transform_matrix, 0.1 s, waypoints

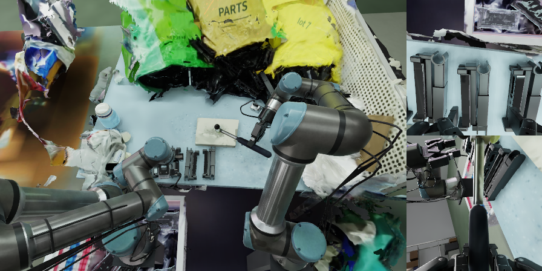R 388 -159 148, -76 51 -40, 27 -31 -91, 29. L 333 198 90, 32 3 -95, -8 100 0, 70. Camera -123 28 1038, 53 2 -85, 3 -100 0
right matrix: 0.585 0.271 -0.764 0.388 0.805 -0.307 0.508 -0.159 -0.097 -0.912 -0.398 0.148; gripper: 0.029
left matrix: -0.943 -0.082 0.322 0.333 -0.077 0.997 0.027 0.198 -0.323 0.000 -0.947 0.090; gripper: 0.070

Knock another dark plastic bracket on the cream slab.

right matrix: 0.590 0.263 -0.764 0.388 0.802 -0.303 0.515 -0.159 -0.096 -0.916 -0.390 0.148; gripper: 0.000
left matrix: -0.942 -0.081 0.326 0.333 -0.077 0.997 0.024 0.183 -0.327 -0.003 -0.945 0.090
